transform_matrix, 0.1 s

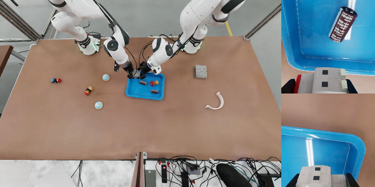R 354 -52 117, -1 25 -97, -100 -1 0, 68. L 353 -9 120, 0 -57 -82, 100 -1 1, 77. Camera 816 24 948, -33 -1 -94, 0 100 -1
right matrix: 0.007 -1.000 -0.007 0.354 -0.968 -0.009 0.252 -0.052 -0.252 0.005 -0.968 0.117; gripper: 0.068
left matrix: 0.008 1.000 0.003 0.353 0.820 -0.005 -0.572 -0.009 -0.572 0.007 -0.820 0.120; gripper: 0.077

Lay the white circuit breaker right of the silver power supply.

right matrix: 0.018 -1.000 0.001 0.354 -0.965 -0.017 0.262 -0.049 -0.262 -0.006 -0.965 0.120; gripper: 0.088
left matrix: 0.004 1.000 -0.003 0.351 0.820 -0.005 -0.573 -0.009 -0.573 0.000 -0.820 0.118; gripper: 0.036
